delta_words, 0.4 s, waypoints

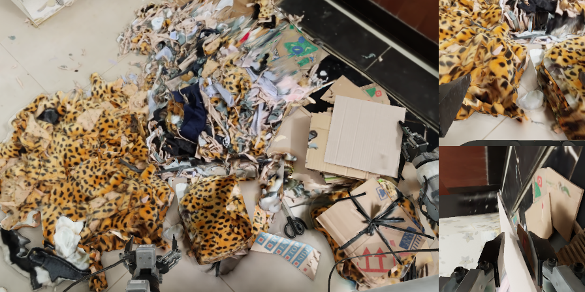R 572 1074 506, -22 24 95, 5 97 -23, 26. L -168 970 149, -5 59 80, 100 2 4, 101. Camera 1181, 0 93 38, 100 0 0

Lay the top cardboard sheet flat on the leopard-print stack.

R left 5 up 28 away 6 tipaway 6 cw 1 tipleft 1 close 1
